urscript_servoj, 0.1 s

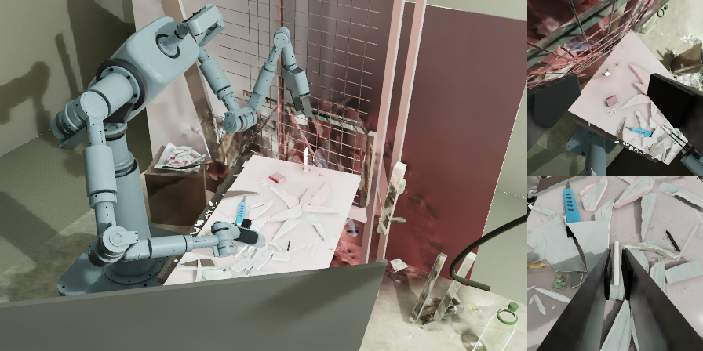R joints -6 48 19 -93 91 43 -60, 393 -137 45, 3 70 -71, 100 -5 0, 13. L joints 2 109 -89 -119 27 143 -28, 410 395 275, 29 0 -96, 62 -76 19, 88. Camera 922 -1475 1290, -28 78 -56, 94 34 0
servoj([-0.1009, 0.8333, 0.3237, -1.6146, 1.5857, 0.7549, -1.0416]) # right
rq_move(218) # right
servoj([0.0301, 1.8947, -1.5480, -2.0834, 0.4765, 2.4958, -0.4818]) # left
rq_move(1) # left

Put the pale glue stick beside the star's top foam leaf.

servoj([-0.1152, 0.8422, 0.3256, -1.5923, 1.5953, 0.7487, -1.0705]) # right
